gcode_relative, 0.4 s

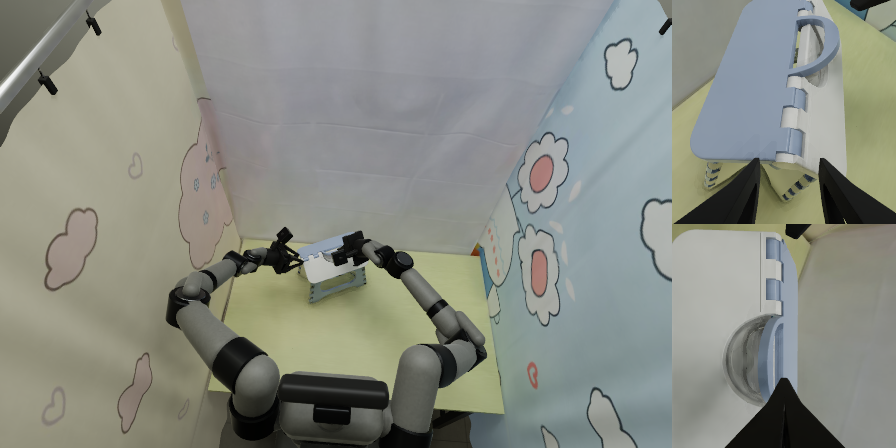R 530 9 282, 32 65 -69, 69 34 64, 0. L 501 151 240, 30 -78 -55, -80 -52 29, 37. Camera -124 6 1408, 56 2 -83, 7 -100 3

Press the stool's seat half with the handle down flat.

T1 G91 G1 X3.9 Y6.1 Z-0.7 A-0.8 B1.9 C0.1 S0.0
T2 G91 G1 X5.4 Y-9.9 Z0.7 A3.5 B-2.9 C-0.7 S38.3
